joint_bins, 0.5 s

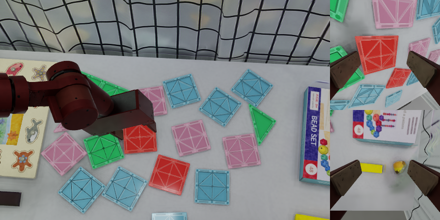R joints 136 -66 -84 -116 30 130 9, 332 -404 112, 25 0 -97, -2 -100 -1, 74. L joints -31 99 -143 71 52 39 -70, 492 51 37, 5 -36 -93, 14 -92 37, 74. Camera 149 -34 917, 41 2 -91, 6 -100 0

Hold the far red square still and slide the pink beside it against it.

146 100 52 156 95 51 164 255 128 128 128 128 128 128 128 255
